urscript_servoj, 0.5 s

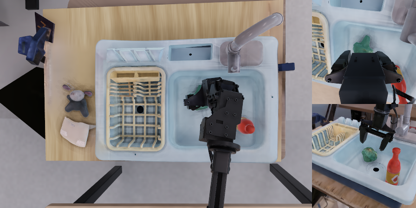R joints -11 11 6 12 75 -19, 335 -34 73, -2 19 -98, 8 -98 -20, 55. Camera 348 -14 739, -2 12 -99, -5 -99 -12
servoj([-0.1897, 0.1959, 0.1004, 0.2016, 1.3143, -0.3343])
rq_move(6)

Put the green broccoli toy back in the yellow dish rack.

servoj([-0.1765, 0.2097, 0.1436, 0.2105, 1.2495, -0.3370])
rq_move(0)
